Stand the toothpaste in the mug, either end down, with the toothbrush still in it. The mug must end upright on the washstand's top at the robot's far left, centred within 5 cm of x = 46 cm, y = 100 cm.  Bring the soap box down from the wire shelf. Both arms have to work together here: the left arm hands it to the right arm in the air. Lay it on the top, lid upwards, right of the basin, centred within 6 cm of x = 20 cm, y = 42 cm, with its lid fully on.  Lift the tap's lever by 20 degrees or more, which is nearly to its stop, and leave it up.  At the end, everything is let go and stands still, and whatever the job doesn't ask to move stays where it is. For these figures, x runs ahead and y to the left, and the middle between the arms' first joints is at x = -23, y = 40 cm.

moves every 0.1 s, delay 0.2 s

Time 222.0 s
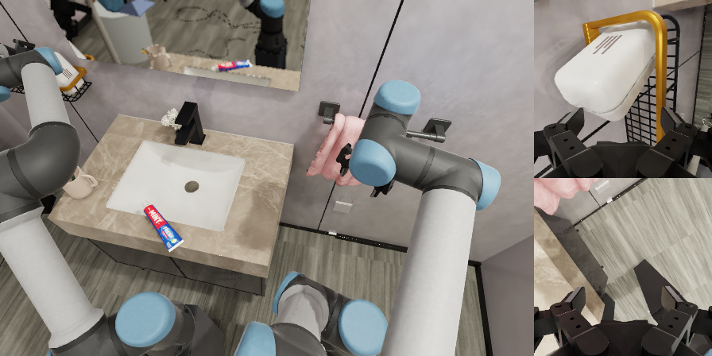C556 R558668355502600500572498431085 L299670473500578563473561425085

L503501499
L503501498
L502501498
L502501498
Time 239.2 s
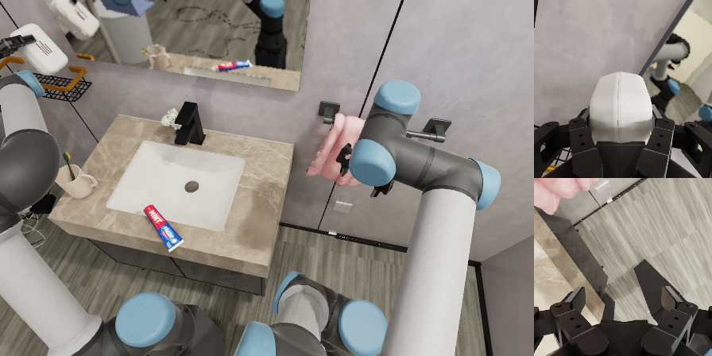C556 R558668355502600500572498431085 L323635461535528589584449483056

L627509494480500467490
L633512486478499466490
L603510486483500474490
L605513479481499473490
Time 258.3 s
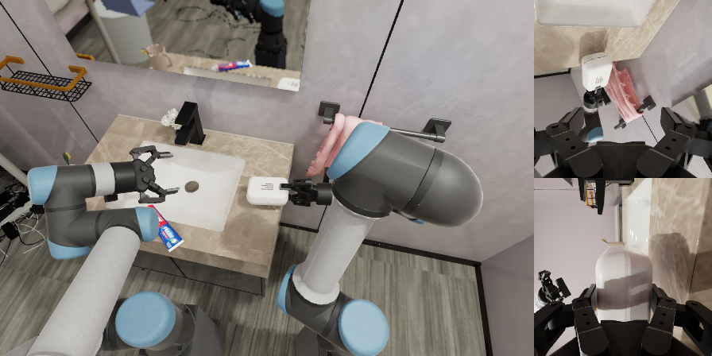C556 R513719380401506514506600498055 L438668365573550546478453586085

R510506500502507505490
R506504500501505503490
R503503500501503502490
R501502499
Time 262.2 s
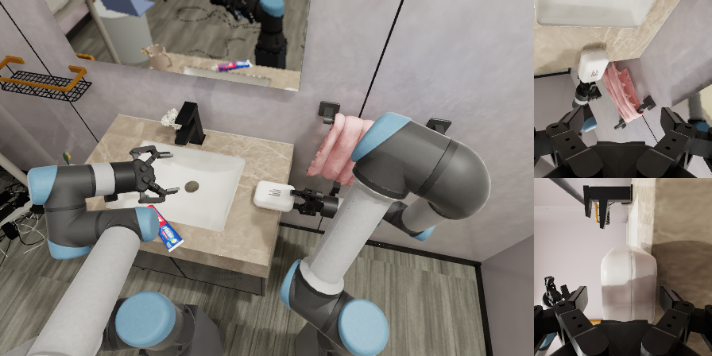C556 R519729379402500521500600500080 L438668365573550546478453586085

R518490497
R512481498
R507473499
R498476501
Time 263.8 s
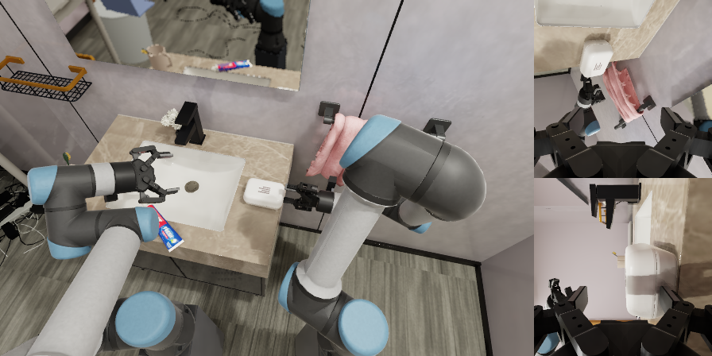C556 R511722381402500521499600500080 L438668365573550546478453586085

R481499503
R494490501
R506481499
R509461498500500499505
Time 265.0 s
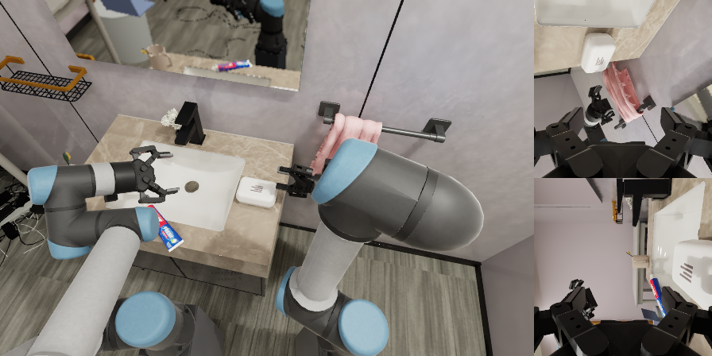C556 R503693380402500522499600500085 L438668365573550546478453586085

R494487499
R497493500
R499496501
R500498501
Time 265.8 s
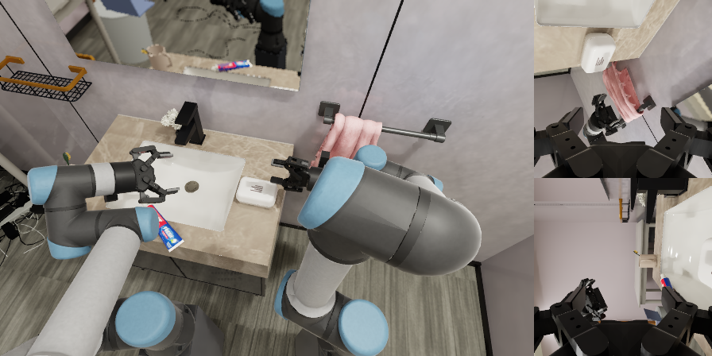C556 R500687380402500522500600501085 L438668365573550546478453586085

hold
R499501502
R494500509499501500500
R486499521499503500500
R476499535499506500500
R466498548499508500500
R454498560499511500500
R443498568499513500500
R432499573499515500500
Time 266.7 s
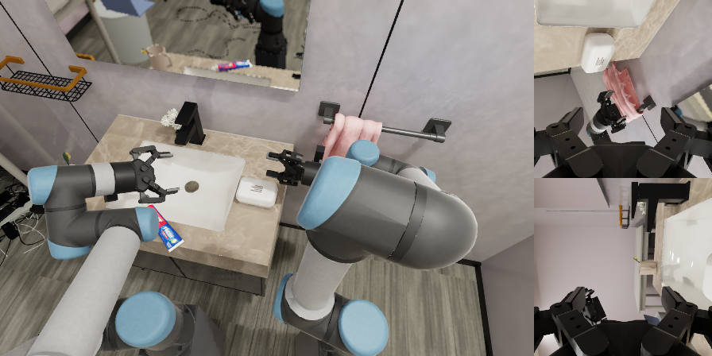C556 R493686391404500528500600500085 L438668365573550546478453586085

R423500574499516500500
R414501572499516500500
R408502567500517500500
R405503559500517500500
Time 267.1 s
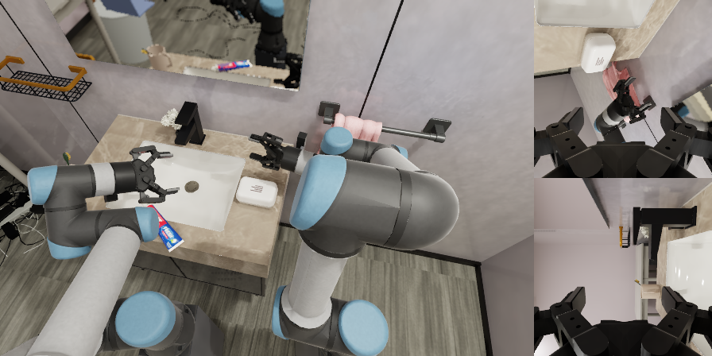C556 R479685407408500538500600500085 L438668365573550546478453586085

R404504550499516500500
R407505540499515500500
R414506530499514500500
R424507522499512500500
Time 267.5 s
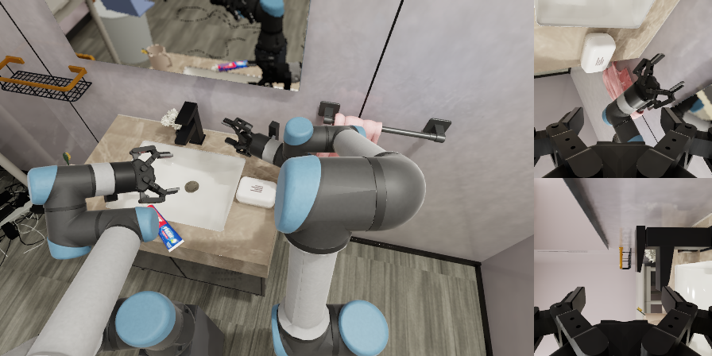C556 R457685422414500550500600501085 L438668365573550546478453586085

R437507514499510500500
R454507509499507500500
R470506505499505500500
R483505502
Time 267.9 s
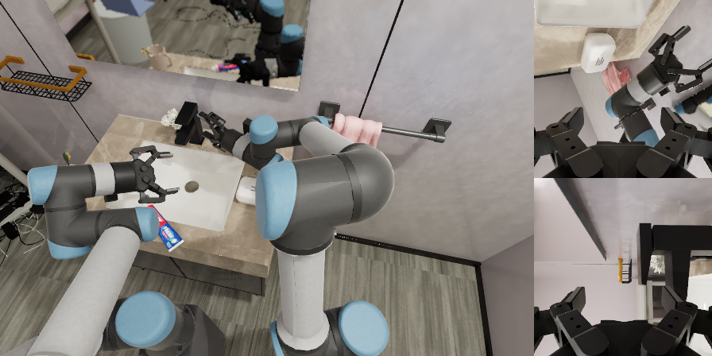C556 R438686428419500559500600501085 L438668365573550546478453586085

R491504501
R496504500
R498504500
R499504500
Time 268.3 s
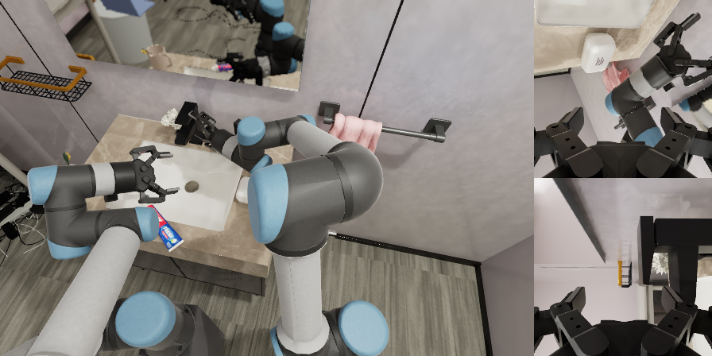C556 R435686428420500560500600501085 L438668365573550546478453586085

R499504500
R500503500
hold
hold
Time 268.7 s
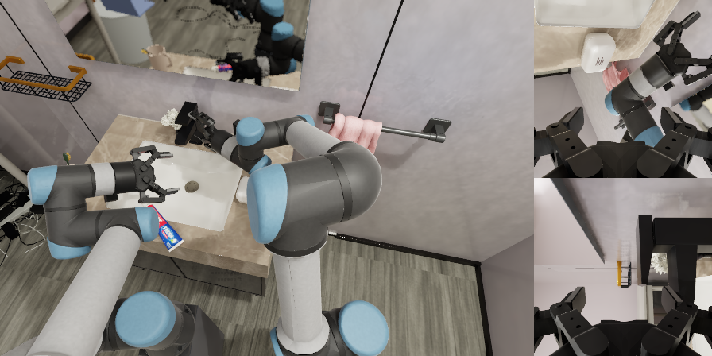C556 R435687428420500561500600500085 L438668365573550546478453586085

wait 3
R495499503
R490499507
R485499510
R482499512
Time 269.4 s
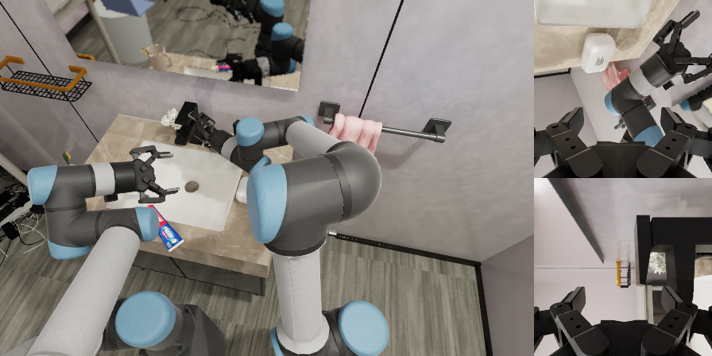C556 R435688428420500561500600500085 L438668365573550546478453586085

R482499512
R481499512
R481499512
R480499513
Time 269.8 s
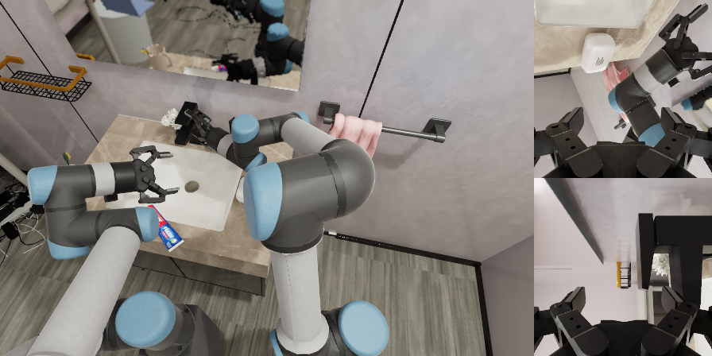C556 R430687432420500561500600500085 L438668365573550546478453586085

R480499513
R481499512
R486494510
R491489508
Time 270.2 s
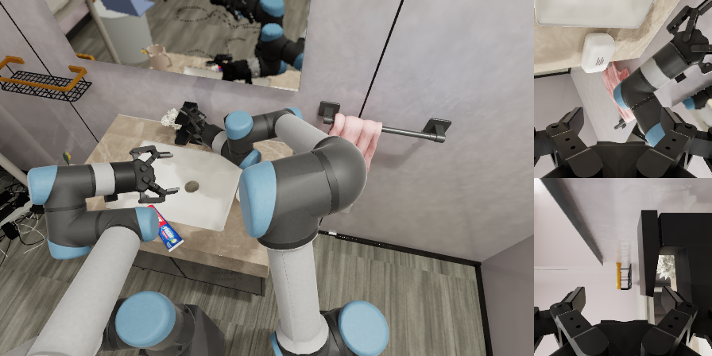C556 R426687434420500561500600500085 L438668365573550546478453586085

R495485507
R498481506
R499480505
R500479504
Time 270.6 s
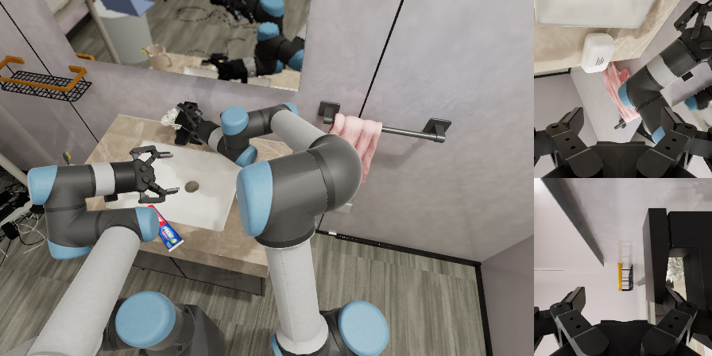C556 R424685437420501561500600499085 L438668365573550546478453586085

R500479503
R500480502
R500483501
R501486501
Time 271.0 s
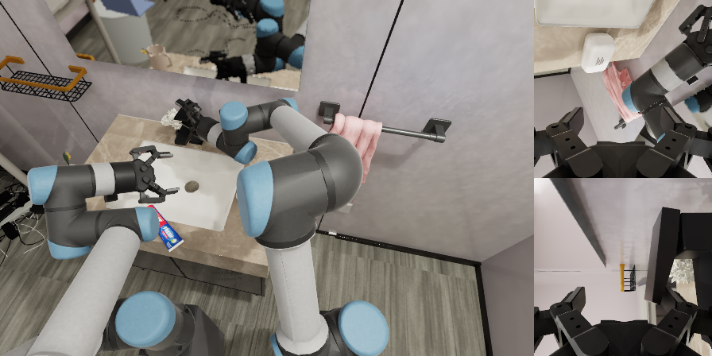C556 R424682437420501561501600499085 L438668365573550546478453586085

R501489501
R501491500
R501492500
R501493500
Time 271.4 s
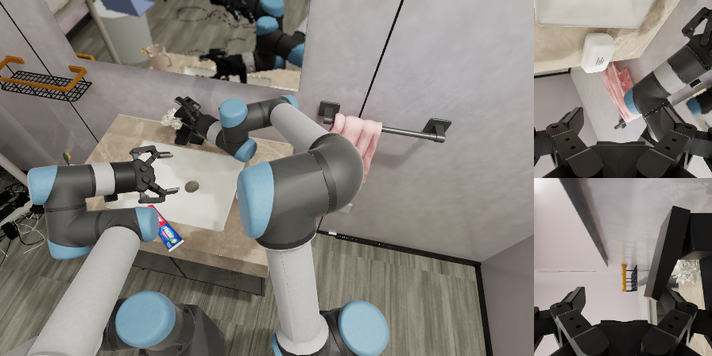C556 R424680437420501561501600499085 L438668365573550546478453586085

R506494497
R510496494
R515498490
R518501488
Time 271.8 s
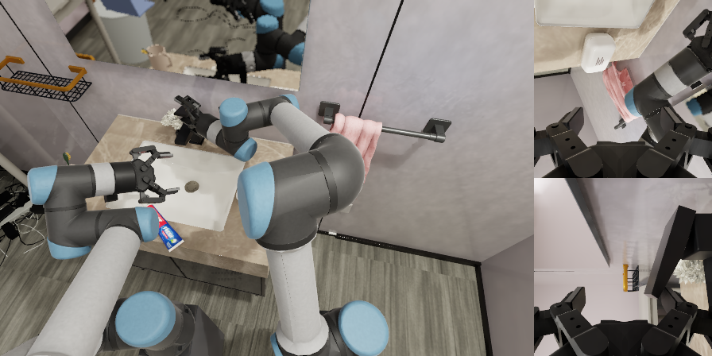C556 R425678437420501561500600500085 L438668365573550546478453586085

R519503486
R515504489
R523493483
R531483477
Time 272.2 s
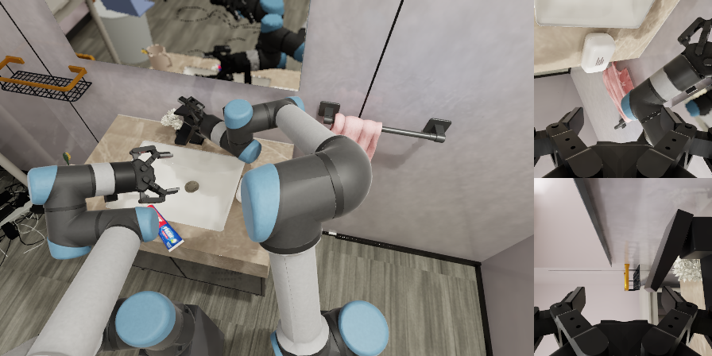C556 R429678434420500561500600500085 L438668365573550546478453586085

R539473471
R545466467
R536473473
R525483481
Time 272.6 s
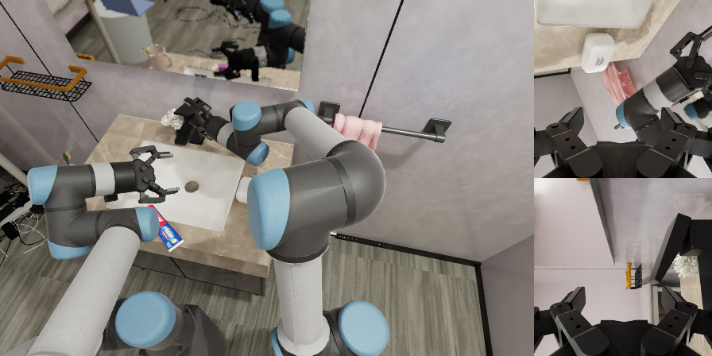C556 R436673429420500561500600500085 L438668365573550546478453586085

R515492488
R507498493
R504502496
R502503498
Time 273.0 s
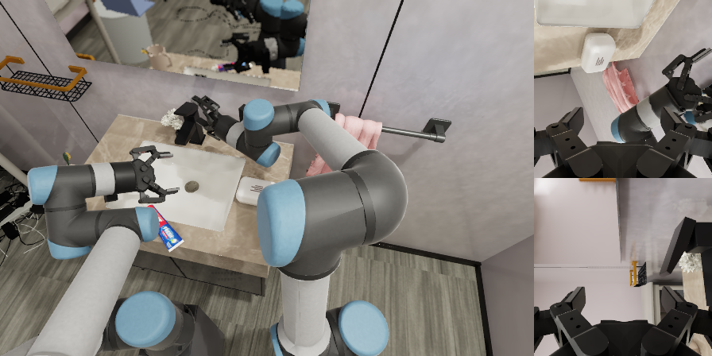C556 R442668425420500561500600500085 L438668365573550546478453586085

R501504499
R500503500
R500502500
hold
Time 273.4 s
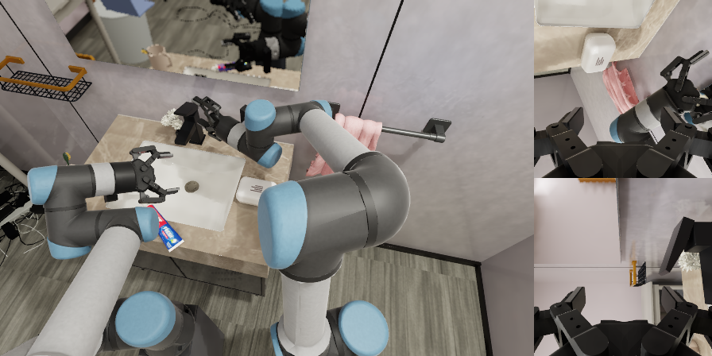C556 R442668424420500561500600500085 L438668365573550546478453586085

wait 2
L500500501500499500500
L497501503498497500500
L494502506495495499500
L490503510491492498500
L485504515487488497500
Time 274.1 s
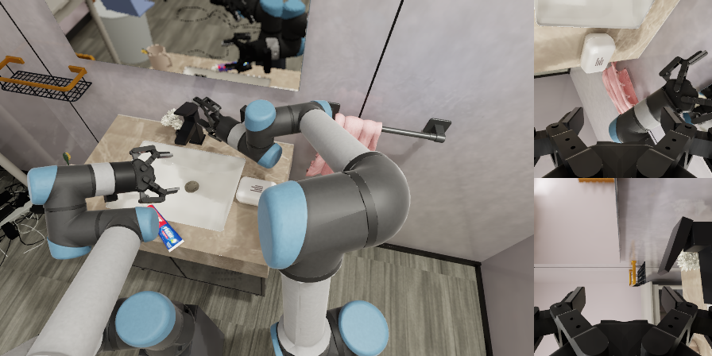C556 R442668424420500561500600500085 L438668365573551547477454586085

L479505519483485496500
L473506523480481495500
L468507526477477494500
L462509529474473493500
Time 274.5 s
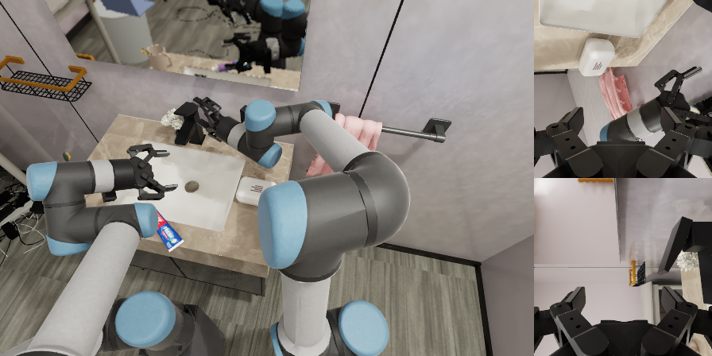C556 R442668424420500561500600500085 L433670369568555548465467588085

L457510531472470492500
L452512532469466491500
L447513532468463490500
L443515531467460490500
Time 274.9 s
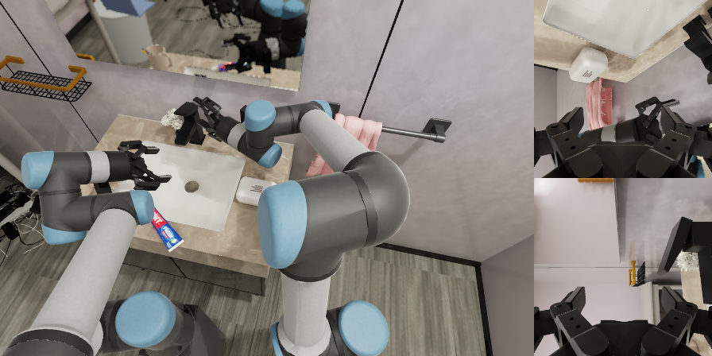C556 R442668424420500561500600500085 L426672376561562549446487583085

L439516529466458489500
L435517527465455489500
L432518525465453489500
L428518522466451489500
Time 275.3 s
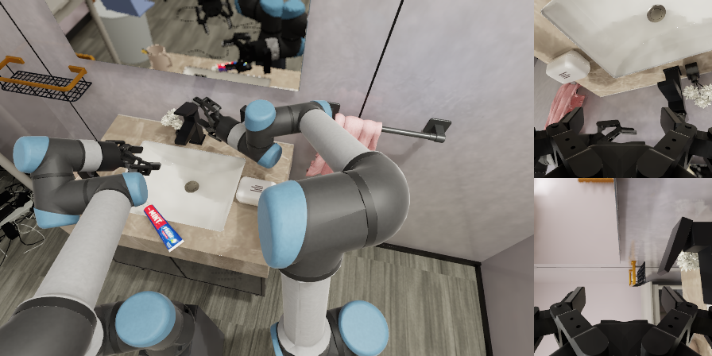C556 R442668424420500561500600500085 L412676383550571549422513561085

L426519519466449489500
L424519515467448490500
L423519511468447490500
L422519507469446491500
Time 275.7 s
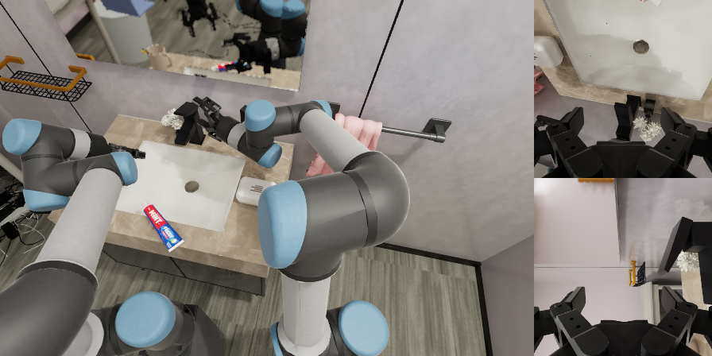C556 R442668424420500561500600500085 L396680389537582544407532518085

L422519504471445492500
L422519500472445494500
L424518497473446495500
L425517493475447496500
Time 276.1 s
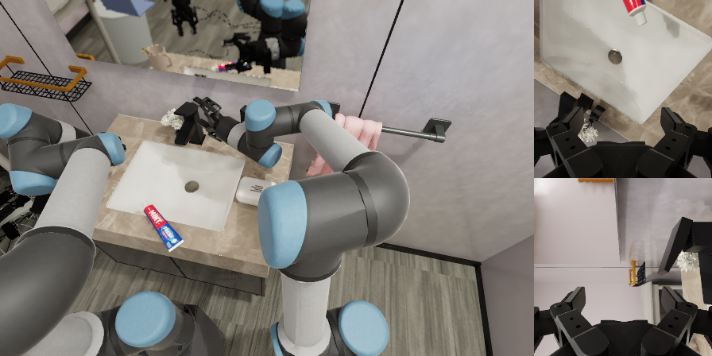C556 R442668424420500561500600500085 L377685391525590536413537468085

L428516490476448497500
L430515488478450498500
L434514486480452499500
L437513485482455500500
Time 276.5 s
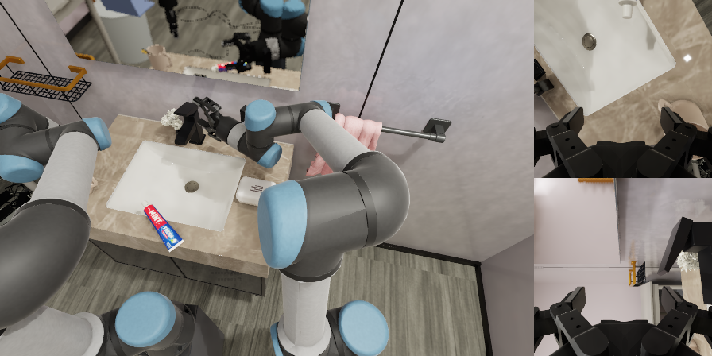C556 R442668424420500561500600500085 L358690390513597522441526423085

L442511484483458501500
L446510484485461502500
L451509484486464502500
L456508485488468503500
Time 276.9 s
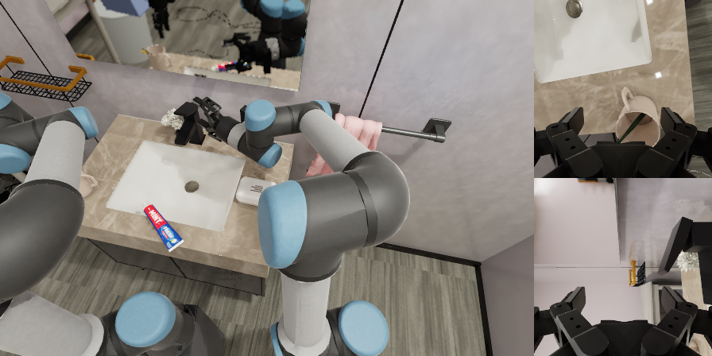C556 R442668424420500561500600500085 L344693387506599511472513405085

L462506486490473503500
L469505488492477502500
L475504490493482502500
L482503493495487501500
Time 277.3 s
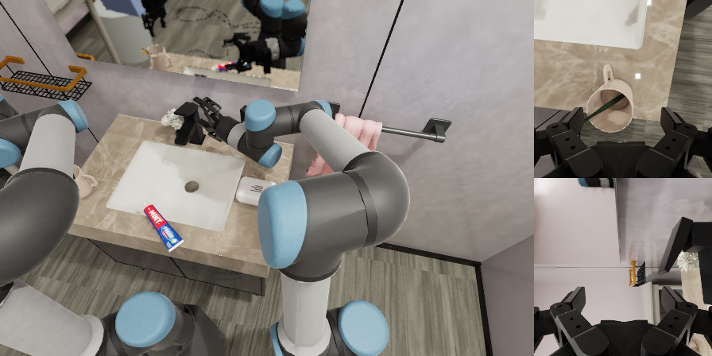C556 R442668424420500561500600500085 L335695383502600503496503400085

L488502495497492501500
L492501497498495501500
L495500498
L497500499
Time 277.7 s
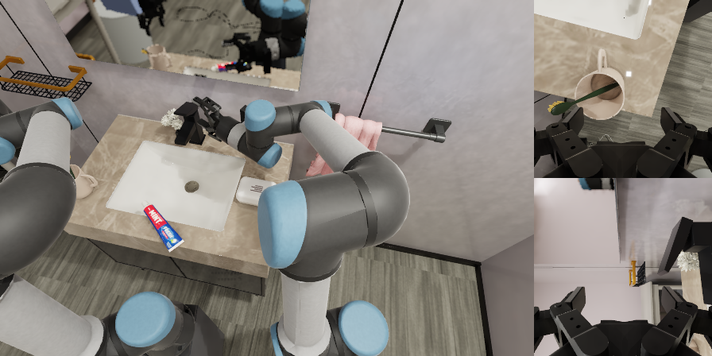C556 R442668424420500561500600500085 L332695382501600500504500400085

L498500500
hold
hold
hold
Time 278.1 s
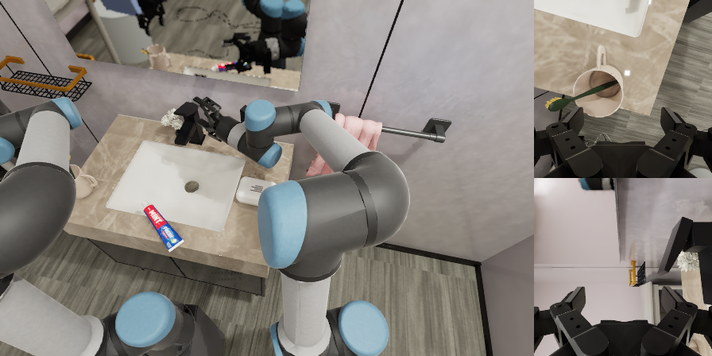C556 R442668424420500561500600500085 L331695382500600500505500400085

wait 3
L500506500500501500460
L501512500500501500460
L501518500500500500460
L501522500
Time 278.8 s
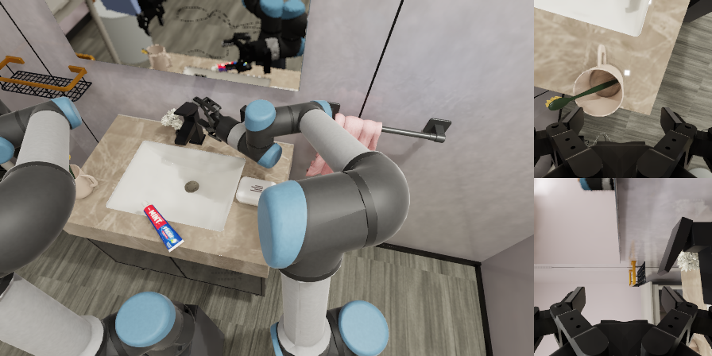C556 R442668424420500561500600500085 L331696382500600500505500400079

L501524500500500499461
L502526500500500499476
L502526500500500499489
L502522499500500500489
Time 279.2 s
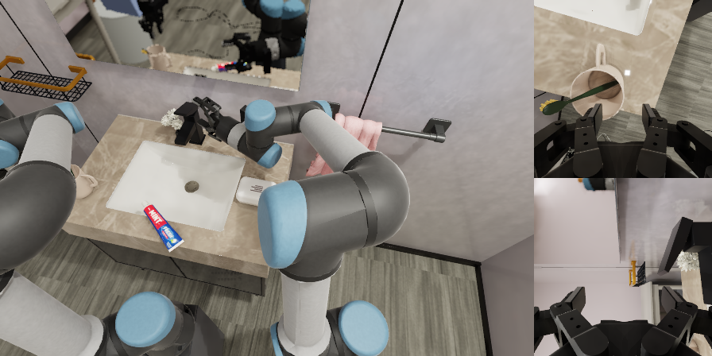C556 R442668424420500561500600500085 L331700382500600500505500400045

L501522499
L501522499
L501524499
L502525500
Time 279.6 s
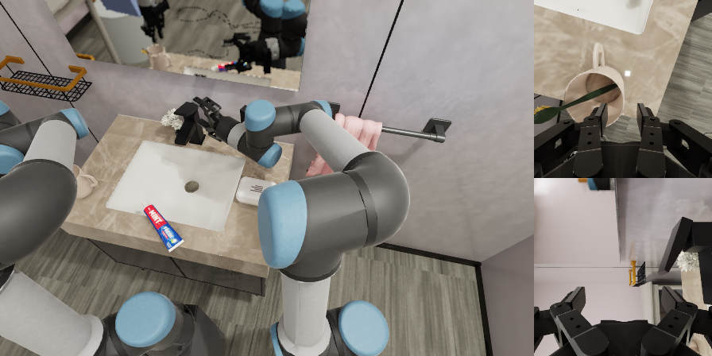C556 R442668424420500561500600500085 L331705382500600500505500400034

L502525500
L502523500
L502522499
L502520499
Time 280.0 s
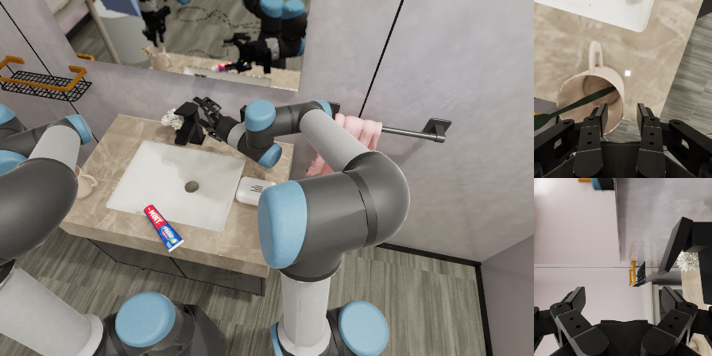C556 R442668424420500561500600500085 L331711382500600500505500400034

L502518499
L502513500500501500466
L502509500500501500466
L502506500500501500466
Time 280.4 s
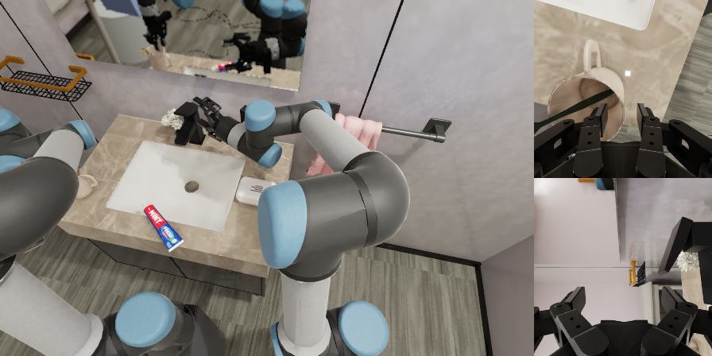C556 R442668424420500561500600500085 L331715382500600500505500400034

L502504500
L502503500500500500478
L502502500500500500493
L502502499500500499494
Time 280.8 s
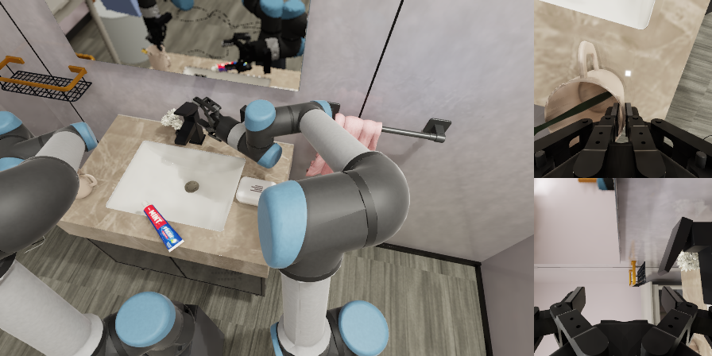C556 R442668424420500561500600500085 L331716382500600500505500400006

L502502499499500499494
L502502499499500499494
L502502499
L502502499
L502502499
L502502499
L502494499
L502487499
L501480499
L501473500
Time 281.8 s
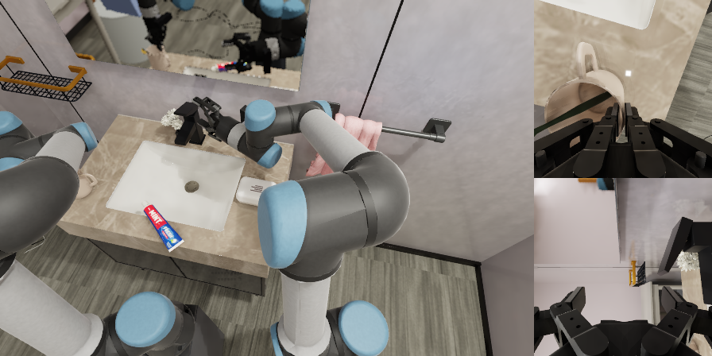C556 R442668424420500561500600500085 L331716382500600500505500400006

L500476501
L500480501
L500486501
L500490501
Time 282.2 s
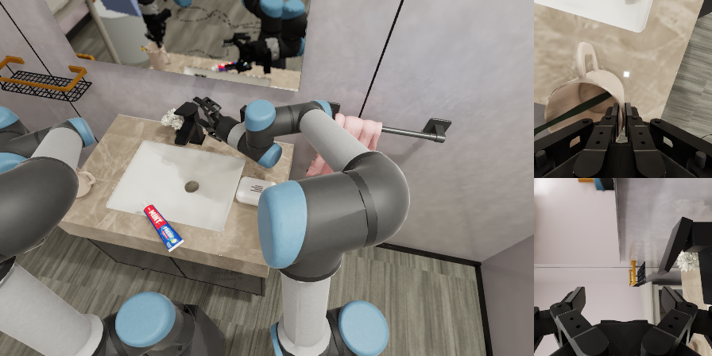C556 R442668424420500561500600500085 L331711382501600499505499400006

L500493501
L500494502
L500495502
L500496501
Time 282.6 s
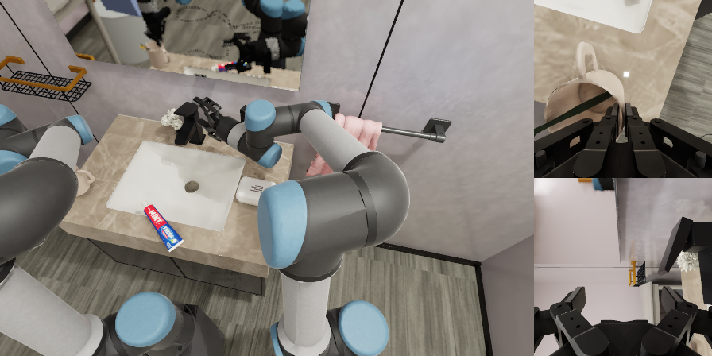C556 R442668424420500561500600500085 L331710382501600499505499400006

L500497501
hold
hold
hold
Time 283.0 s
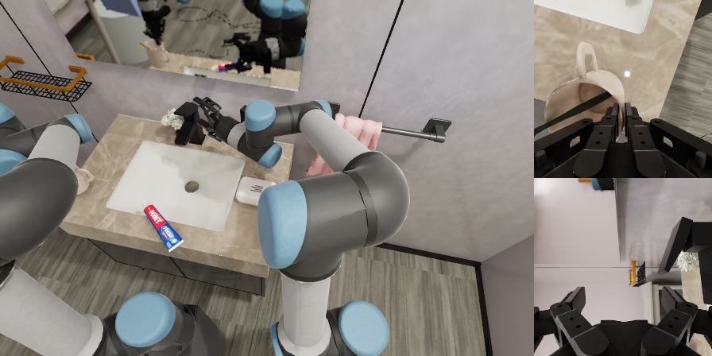C556 R442668424420500561500600500085 L331709382501600500505500400006

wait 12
L500501501
L501501505500497500494
L501500512500494500494
L502499521500490500494
L503498531500486500494
L505497540500482500494
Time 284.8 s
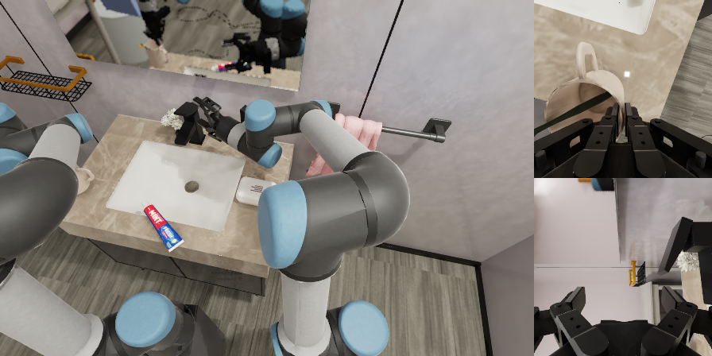C556 R442668424420500561500600500085 L331709385501600500509500400006

L508497548500478500494
L510497555500475500494
L513497560500472500494
L516497565500469500494
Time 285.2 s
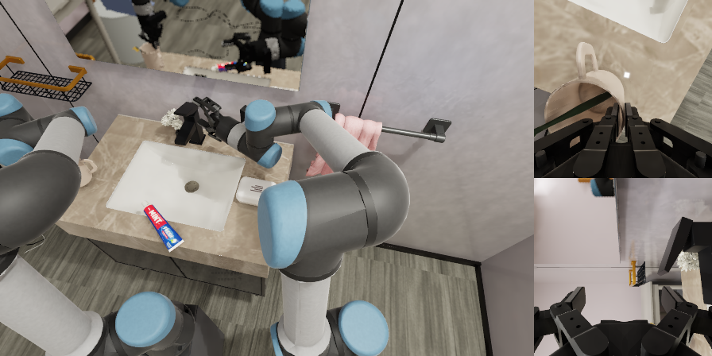C556 R442668424420500561500600500085 L333709393501600500523500403006

L519498569500468500494
L522499571500466500494
L525500573500465500494
L528501573500465500494
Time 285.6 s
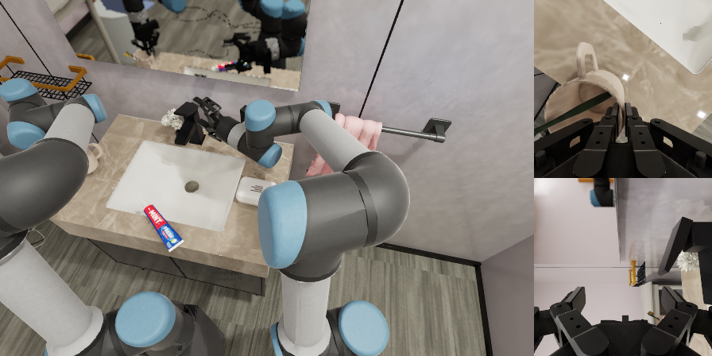C556 R442668424420500561500600500085 L337709409501600500547500412006

L530501572500465500494
L532502569500466500494
L533503566500467500494
L533503562500468500494
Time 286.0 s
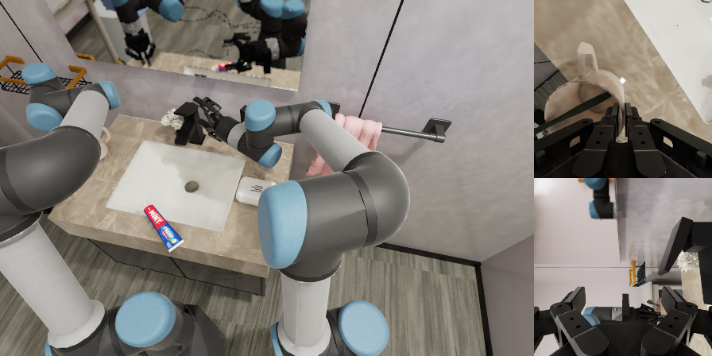C556 R442668424420500561500600500085 L344709426500600500571500429006

L533504557500470500494
L531504552500473500494
L529503546500476500494
L526503539500479500494
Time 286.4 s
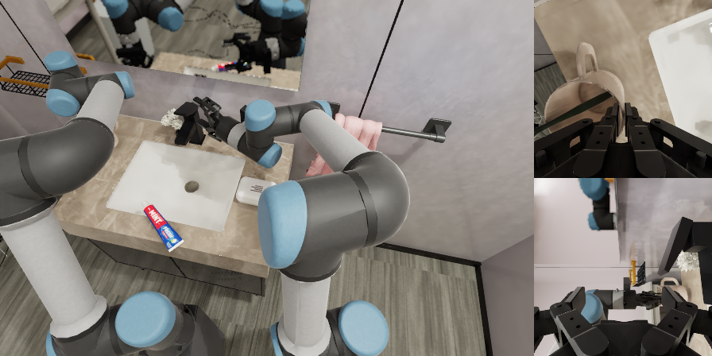C556 R442668424420500561500600500085 L353710442500600500588500453006

L521502531500483500494
L516501522500488500494
L510500514500492500494
L506500508500496500494
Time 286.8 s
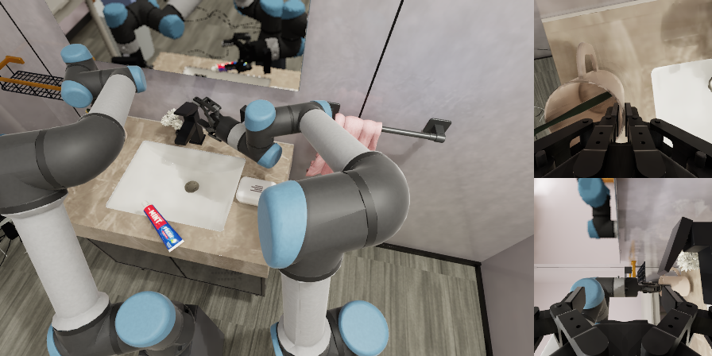C556 R442668424420500561500600500085 L358711450500600500594500466006

L503499504
L501499502
hold
hold
